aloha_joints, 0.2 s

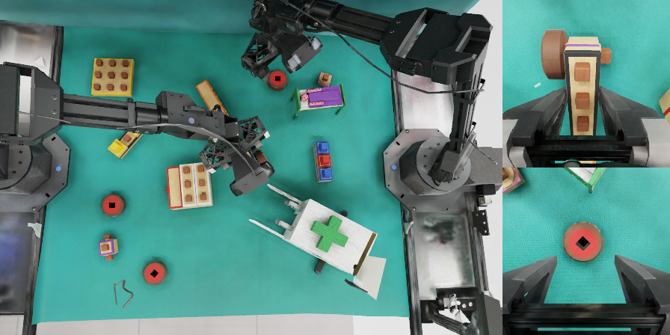R joints -36 33 -9 3 81 -169, 242 -107 58, -19 -18 -97, -69 73 0, 65. L joints 5 27 4 -3 44 65, 35 -31 45, -1 -26 -96, -51 83 -22, 31. Camera -145 -12 826, 18 -5 -98, 0 -100 5
[0.079, 0.472, 0.066, -0.051, 0.763, 1.143, 0.48, -0.620, 0.576, -0.157, 0.054, 1.408, -2.952, 0.99]

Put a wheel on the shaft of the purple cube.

[0.079, 0.472, 0.066, -0.051, 0.763, 1.143, 0.00, -0.622, 0.578, -0.148, 0.051, 1.397, -2.966, 1.00]
